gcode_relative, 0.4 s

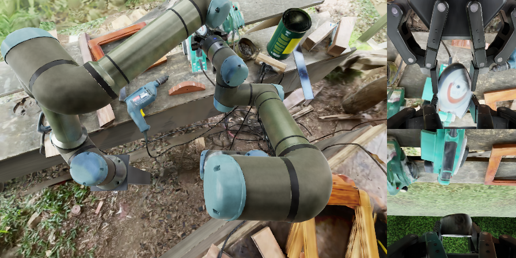R 502 -113 303, 84 28 -47, -32 95 -1, 45. L 533 -102 302, 0 -1 -100, -31 95 -1, 45. Camera -73 -66 1007, 26 -1 -96, -2 -100 1

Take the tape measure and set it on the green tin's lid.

T1 G91 G1 X0.0 Y0.0 Z0.0 A0.0 B0.0 C0.0 S4.4
T2 G91 G1 X0.0 Y0.0 Z0.0 A0.0 B0.0 C0.0 S12.1
